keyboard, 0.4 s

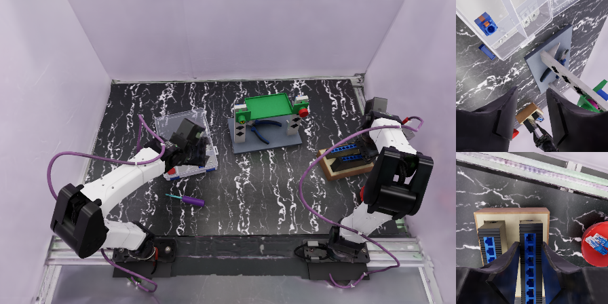R 465 854 487, 50 86 11, 23 -1 -97, 27. L -94 790 479, 9 82 57, 9 -58 81, 36. Camera 939, -2 86 51, 100 2 0

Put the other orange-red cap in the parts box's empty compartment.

R> a1 f1 s1 l1 x13 L> d41 r5 s7 i10 e3 z5
